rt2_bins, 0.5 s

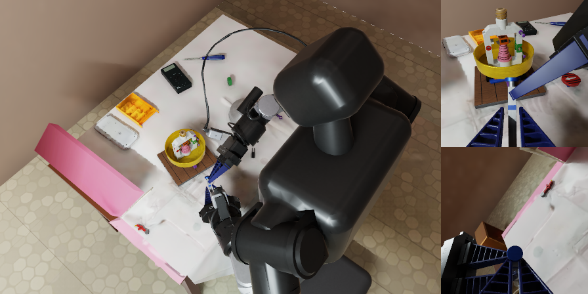R 280 71 146, 11 94 -33, 61 -32 -72, 8. L 264 88 133, 84 -48 -25, -50 -87 0, 19. Camera -42 415 1153, 32 -39 -86, -78 -62 -1

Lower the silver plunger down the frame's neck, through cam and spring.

0 140 121 127 120 109 134 255 128 127 128 128 128 127 206
